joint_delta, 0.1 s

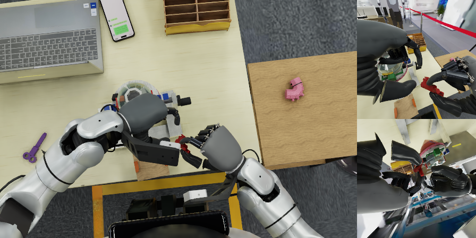R joints 8 -17 28 -105 62 -18 -18, 270 -68 262, 43 81 -38, 73 -6 69, 12, tips 65 100 106, 64 116 141, 46 91 76, 21 106 83, 1 113 79. L joints -35 6 -51 -95 -28 -35 11, 309 -46 281, -25 -47 -85, -80 59 -10, 35, tips 60 -105 105, 57 -140 125, 32 -104 59, 13 -114 66, -8 -116 61. Camera 140 -43 1233, 20 -2 -98, -12 -99 0

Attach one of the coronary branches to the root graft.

R500500500500500500500488t500500500m500500500 L493505507497507491501503t500500500i500501500
